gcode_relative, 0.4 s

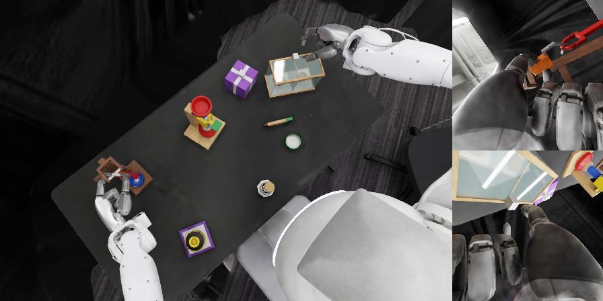R 515 -441 174, 33 37 -87, -74 67 1, 38, tips -48 -73 200, -46 -120 199, -22 -77 98, -3 -78 93, 16 -85 82. L 621 286 179, 58 -77 -25, 76 63 -19, 24, tips -47 75 196, -48 106 195, -28 75 100, -8 77 94, 9 86 86. Camera 335 103 996, 14 -13 -98, -69 -72 0

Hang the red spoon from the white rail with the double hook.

T1 G91 G1 X7.2 Y11.4 Z-1.7 A-0.7 B0.0 C2.8 S40.3
T2 G91 G1 X-1.6 Y1.6 Z1.1 A0.1 B0.3 C-0.1 S29.5
T2 M100 (thumb) -0.7 -1.4 0.5
T2 M100 (index) -0.5 1.4 0.5
